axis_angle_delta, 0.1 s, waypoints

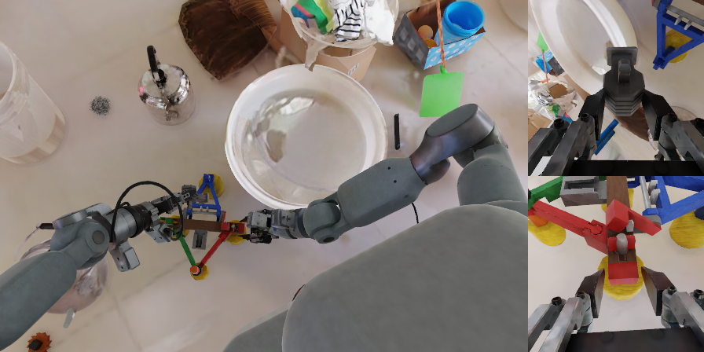R 316 41 105, 37 60 -71, 86 -51 2, 41. L 418 129 294, 24 -70 -67, 29 71 -64, 36. Camera 110 68 1198, 28 -14 -95, -44 -90 0

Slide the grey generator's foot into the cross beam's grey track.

right position: 0.0 0.2 0.0; rotation: -0.72 -0.49 -0.50 0.3; gripper: 0.0
left position: 0.1 0.0 0.0; rotation: 0.82 -0.57 0.10 0.6; gripper: 0.0
